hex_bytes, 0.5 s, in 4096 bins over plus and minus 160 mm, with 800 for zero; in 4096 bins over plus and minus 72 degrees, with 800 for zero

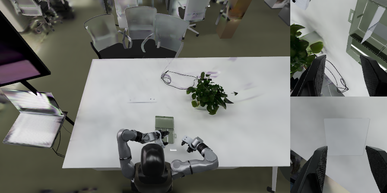R 320 1127 264, -6 100 -2, 67 5 74, 48. L 132 1016 342, 66 66 35, -70 71 -3, 44. Camera 1192, -1 83 55, 100 2 0

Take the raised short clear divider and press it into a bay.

AC07767499218F28566FF80080080080080080073D
